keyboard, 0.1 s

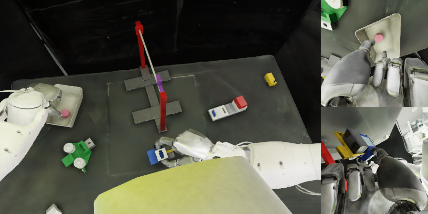R 6 687 146, -72 69 -10, 34 23 -91, 32, tips -51 -75 199, -47 -116 199, -27 -77 97, -7 -79 92, 11 -86 82. L -389 721 332, -20 98 -1, -25 -4 97, 40, tips -51 68 197, -50 118 196, -27 78 98, -5 80 94, 13 86 84. Camera 800, 0 91 42, 100 0 0

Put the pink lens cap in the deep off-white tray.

R> d8 f9 s2 k4 e3 l2 x32 L> z2
